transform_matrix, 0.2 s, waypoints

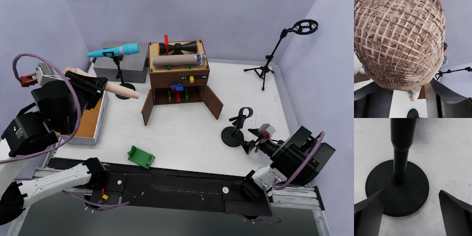R 240 -315 63, 71 69 -16, 71 -69 15, 69. L 207 245 392, 98 6 -17, 17 -57 80, 33. Camera -188 -13 849, 53 2 -85, 7 -100 2
right matrix: 0.013 0.705 0.709 0.240 0.219 -0.694 0.686 -0.315 0.976 0.147 -0.164 0.063; gripper: 0.069
left matrix: 0.048 0.172 0.984 0.207 0.816 -0.574 0.060 0.245 0.576 0.800 -0.168 0.392; gripper: 0.033

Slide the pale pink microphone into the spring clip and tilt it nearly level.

right matrix: 0.044 0.716 0.697 0.234 0.121 -0.697 0.707 -0.304 0.992 0.053 -0.117 0.065
left matrix: 0.051 0.208 0.977 0.208 0.799 -0.596 0.085 0.247 0.600 0.776 -0.196 0.378; gripper: 0.000
